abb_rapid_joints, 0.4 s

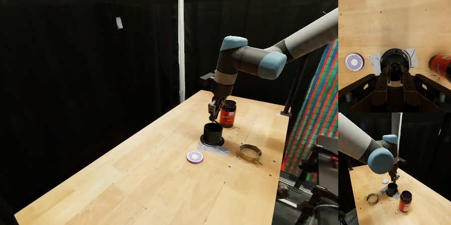R joints -185 -72 109 -136 -89 -7, 587 84 123, 14 1 -99, 2 -100 -1, 19. Camera 339 660 464, 58 -67 -47, -77 -64 -3
MoveAbsJ [-185.5,-71.6,109.3,-135.8,-88.8,-6.8], vmax, fine, tool0;
g_MoveTo 18.7;

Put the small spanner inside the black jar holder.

MoveAbsJ [-185.3,-69.1,110.9,-139.8,-88.9,-6.7], vmax, fine, tool0;
g_MoveTo 0.0;
